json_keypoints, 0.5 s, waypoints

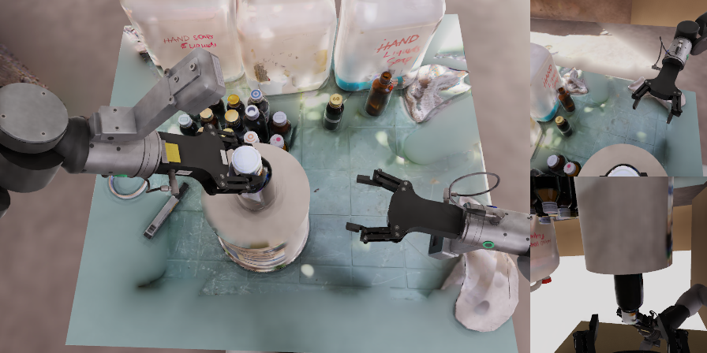R 316 -89 282, 25 96 -13, -96 27 9, 70. L 349 74 366, 18 -69 -70, -97 -26 0, 43. Camera 149 7 853, 35 8 -94, 2 -100 -8
{"right": {"points": [285.9, -203.8, 298.4, 359.8, -101.0, 278.4, 273.1, -76.8, 286.1]}, "left": {"points": [327.0, 156.3, 450.2, 318.4, 65.7, 365.8, 379.5, 82.2, 365.6]}}

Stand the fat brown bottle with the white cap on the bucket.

{"right": {"points": [285.9, -203.8, 298.4, 359.6, -100.9, 278.2, 273.3, -76.9, 286.0]}, "left": {"points": [326.6, 156.0, 450.2, 307.3, 63.5, 365.2, 388.3, 84.6, 365.1]}}
